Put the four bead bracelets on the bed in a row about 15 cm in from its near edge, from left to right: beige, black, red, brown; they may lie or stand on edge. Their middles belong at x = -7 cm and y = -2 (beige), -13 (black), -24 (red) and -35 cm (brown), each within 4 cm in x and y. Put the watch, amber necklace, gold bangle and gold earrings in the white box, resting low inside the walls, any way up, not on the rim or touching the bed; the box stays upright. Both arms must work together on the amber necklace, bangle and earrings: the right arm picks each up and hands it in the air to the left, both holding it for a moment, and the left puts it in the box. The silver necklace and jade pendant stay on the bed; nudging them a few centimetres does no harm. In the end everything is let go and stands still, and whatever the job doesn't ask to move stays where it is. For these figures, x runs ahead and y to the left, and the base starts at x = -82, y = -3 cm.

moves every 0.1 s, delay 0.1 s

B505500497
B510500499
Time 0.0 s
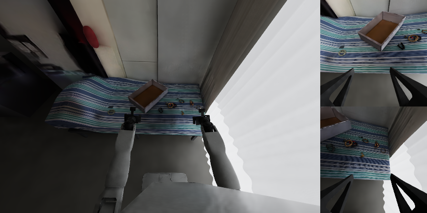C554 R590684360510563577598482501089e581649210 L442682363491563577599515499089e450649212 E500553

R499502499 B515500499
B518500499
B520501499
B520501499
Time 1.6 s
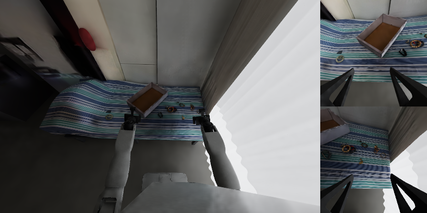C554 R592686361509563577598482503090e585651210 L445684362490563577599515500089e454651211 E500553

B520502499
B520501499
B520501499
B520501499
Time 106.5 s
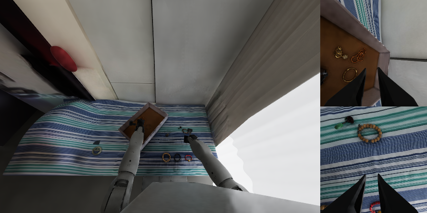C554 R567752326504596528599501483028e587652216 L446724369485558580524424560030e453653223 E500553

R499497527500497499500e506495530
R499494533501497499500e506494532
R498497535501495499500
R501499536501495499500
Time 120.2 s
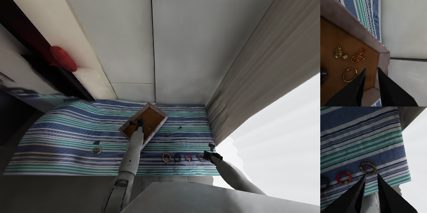C554 R602740287510596527594499466028e621633182 L446724369485558580524424560030e453653223 E500553

hold
hold
hold
hold
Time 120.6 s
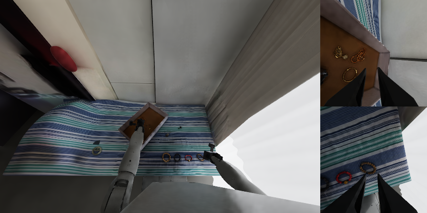C554 R602740287510596527594499466028e621633182 L446724369485558580524424560030e453653223 E500553

hold
hold
hold
hold
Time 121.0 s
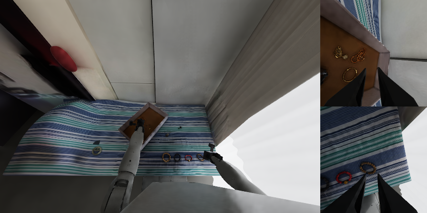C554 R602740287510596527594499466028e621633182 L446724369485558580524424560030e453653223 E500553

done
